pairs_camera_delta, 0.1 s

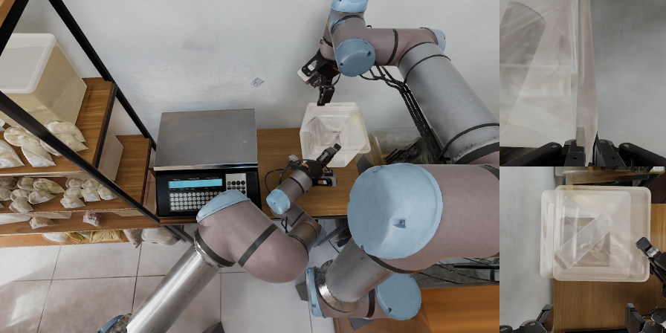R 226 -235 845, 0 43 90, 2 90 -43, 78. L 313 -65 927, 74 -60 29, 0 -44 -90, 8. Camera 1018, 0 -43 -90

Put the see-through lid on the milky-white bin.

R: position x=+0 y=+0 z=+0 rotation rx=+0.0 ry=+0.0 rz=-0.1 grip=-1 | L: position x=+0 y=+8 z=+10 rotation rx=-0.1 ry=-0.1 rz=-0.1 grip=-8
